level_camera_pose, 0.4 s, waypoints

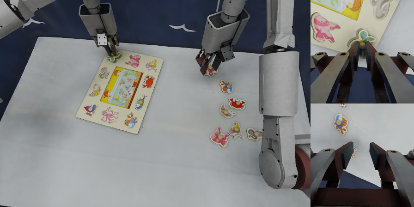R 139 492 330, -1 100 0, -93 -1 -38, 33. L -188 549 452, -2 100 5, -100 -2 -5, 11. Camera 585, -5 91 40, 100 5 0
R535623333499600500407499462033 L453637363498600505400498495011

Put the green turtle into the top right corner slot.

R535623332499600500407499462034 L454639362498600505400498496000
